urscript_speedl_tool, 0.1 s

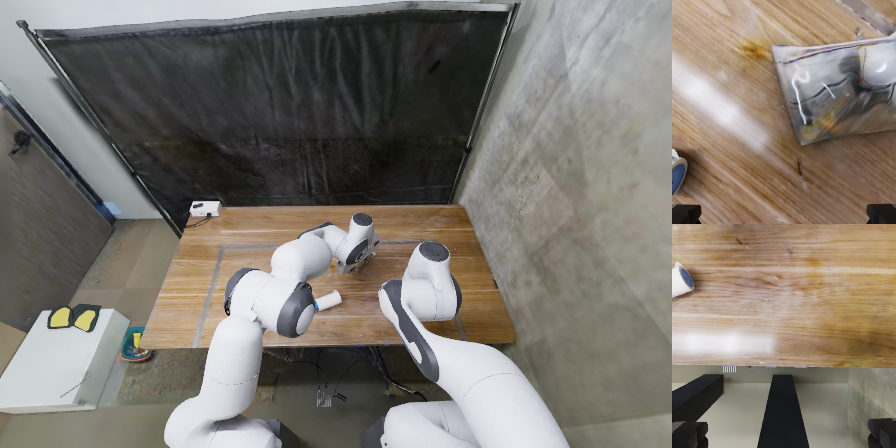R 240 847 387, 0 100 0, 100 0 6, 78. L 104 1028 636, 1 100 0, 76 0 65, 78. Camera 1165, 1 77 64, 100 -2 0

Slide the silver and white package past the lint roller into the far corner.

speedl(in_tool([0.000, 0.000, 0.000, 0.00, 0.00, 0.00]), a=5) # right
rq_move(0) # right
speedl(in_tool([-0.024, 0.217, 0.088, 0.00, -0.01, -0.36]), a=5) # left
rq_move(0) # left
